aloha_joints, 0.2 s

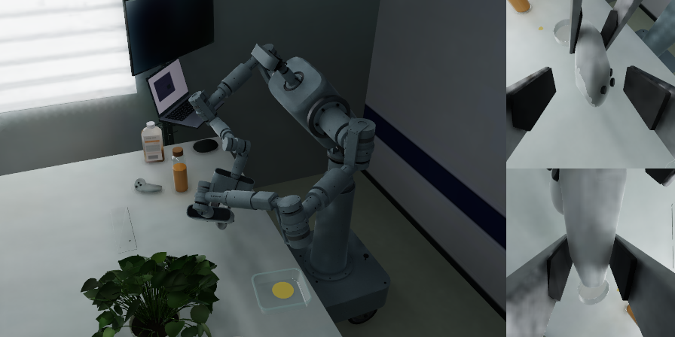R joints 13 109 10 -76 40 102 20, 536 80 154, 33 -5 -94, 86 -40 32, 36. L joints -40 57 20 -90 -137 57 85, 569 144 177, -34 -59 -73, -87 49 0, 76. Base. Head 0 60. Camera 932 1510 1373, -29 -77 -56, -94 35 0
[-0.697, 0.994, 0.357, -1.563, -2.386, 0.993, 1.489, 0.87, 0.228, 1.901, 0.175, -1.319, 0.706, 1.786, 0.344, 0.41, 0.000, 0.000, 0.000, 0.001, 1.046]

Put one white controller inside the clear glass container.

[-0.693, 0.999, 0.360, -1.566, -2.383, 0.984, 1.486, 0.85, 0.228, 1.901, 0.175, -1.319, 0.706, 1.786, 0.344, 0.00, 0.000, 0.000, 0.000, -0.001, 1.046]
